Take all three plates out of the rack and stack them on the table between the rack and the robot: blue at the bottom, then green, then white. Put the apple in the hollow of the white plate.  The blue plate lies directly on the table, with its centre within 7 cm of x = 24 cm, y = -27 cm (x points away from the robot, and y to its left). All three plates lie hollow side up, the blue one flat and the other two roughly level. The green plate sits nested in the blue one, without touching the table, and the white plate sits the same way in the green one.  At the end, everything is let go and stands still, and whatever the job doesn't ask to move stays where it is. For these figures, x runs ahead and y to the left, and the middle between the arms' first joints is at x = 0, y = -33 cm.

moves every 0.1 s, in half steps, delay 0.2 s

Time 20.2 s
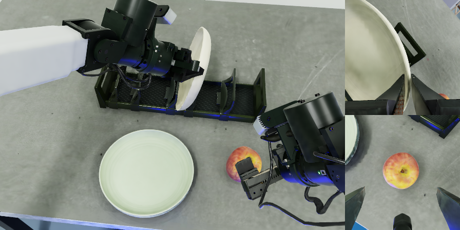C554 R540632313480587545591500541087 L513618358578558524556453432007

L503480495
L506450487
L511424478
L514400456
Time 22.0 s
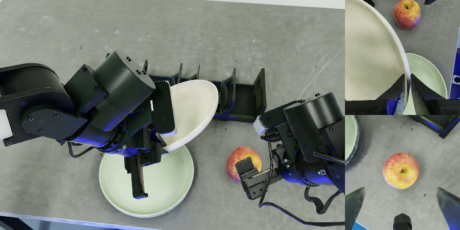C554 R540632313480587545591500541087 L494618311547585524507523403007

L433568467538538537494
L435560473535536535494
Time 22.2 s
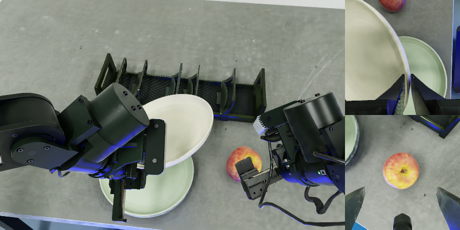C554 R540632313480587545591500541087 L488625307539588527491533406007

L440554478535534533494
L456538486528524524494
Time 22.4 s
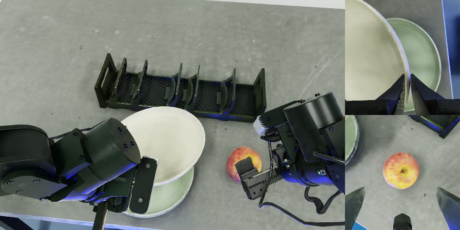C554 R540632313480587545591500541087 L481632303532589533474541413007

L469524494519516517494
L488506500511506506494
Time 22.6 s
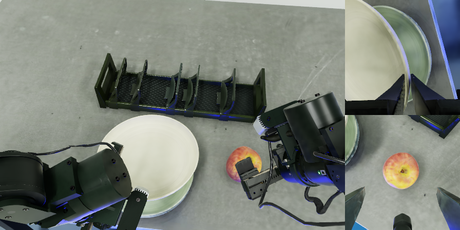C554 R540632313480587545591500541087 L476637300527588538460546421007

L496498503
L499496504
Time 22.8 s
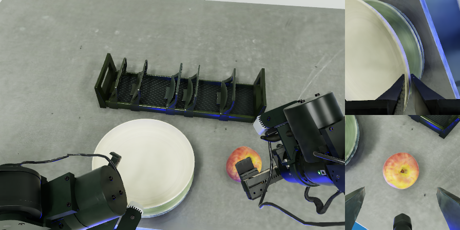C554 R540632313480587545591500541087 L474639299525588541454548425007

L498498502
L498498502
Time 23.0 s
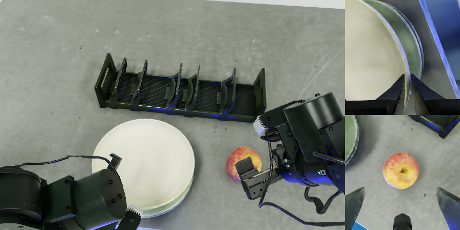C554 R540632313480587545591500541087 L474639299525587542453549426007

L498496502
hold
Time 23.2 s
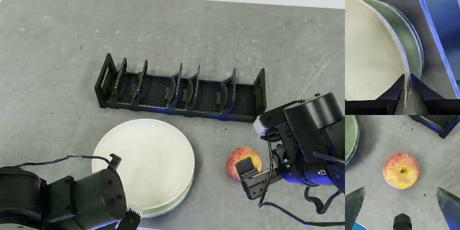C554 R540632313480587545591500541087 L474639299525587542453549426007

hold
hold
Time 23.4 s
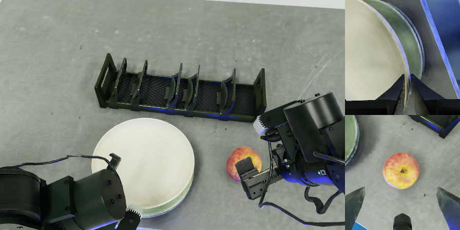C554 R540632313480587545591500541087 L474639299525587543454549426007

hold
R495522509 L501514504500502498494
R493542519 L503528506501506496494
R488574530 L507540505503508493494
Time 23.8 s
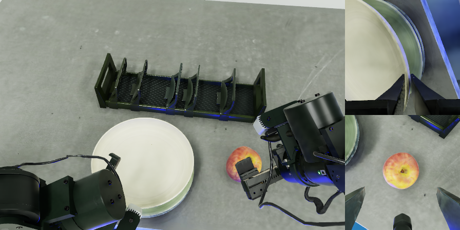C554 R540632313480587545591500541087 L474639300525587543454550426007

R485592537 L511544504503508492494
R483584535 L510532503501506494494
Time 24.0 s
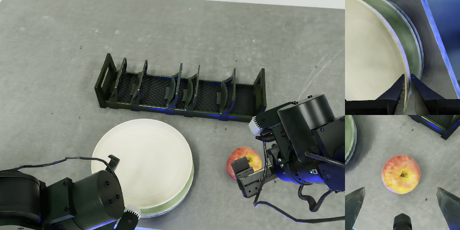C554 R539637315480587545592500540087 L473642300526586543454550427007

R485570533 L508520501
R489548524 L508508499
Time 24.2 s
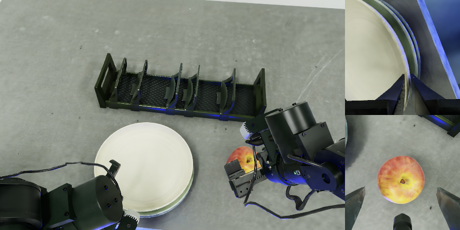C554 R538646319481588544592500540087 L473647301528586544453552428007

R494536515 L506504497
R497520505500498500460 L504502497
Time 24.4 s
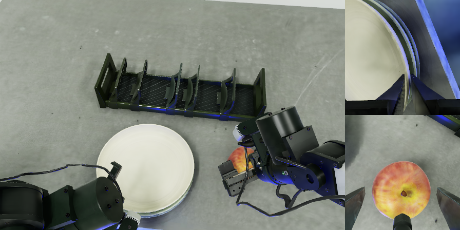C554 R537652322480587545592500540087 L474648301529585544453552429007

R500512498498498498460 L504502497
R501508494498498498460 L504502497
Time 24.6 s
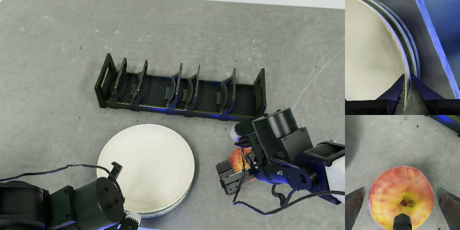C554 R536654323480587546592500540081 L474648301529585544453553429007

R503508493498500498460
R503508493498500498460
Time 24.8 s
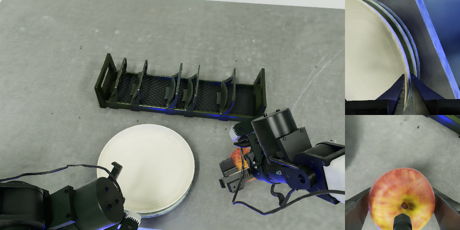C554 R536654324480586546591500541069 L474648301529585544453553429007

R503508493498500498460
R501508494
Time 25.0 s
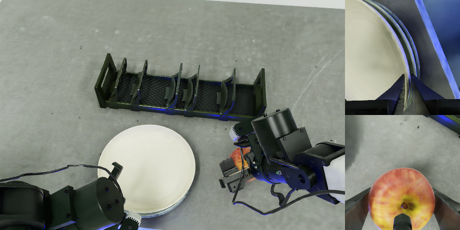C554 R536654324480586546591500541068 L474648301529585544453553429007

R501508494
R501506494
R501506496
R501506494
R501506496
R501506496
R501506496
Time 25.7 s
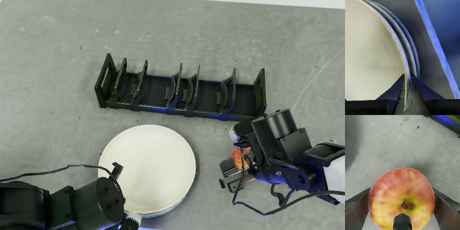C554 R536654324480586546591500541068 L474648301530585544453553429007

R501506496
R501506496
R501506496
R501506496
R501506496
R501500494 L500498500500500500515
R501494494 L500496502500500500515
R501476492 L498492500500500500517
R503460490 L495492495498500502508
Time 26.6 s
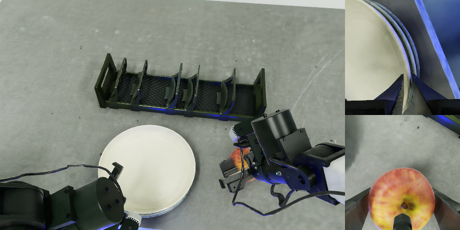C554 R536654323480586546591500541068 L474648301530585544453553429014

R497442496 L490484487498500502506
R492434501 L488474484
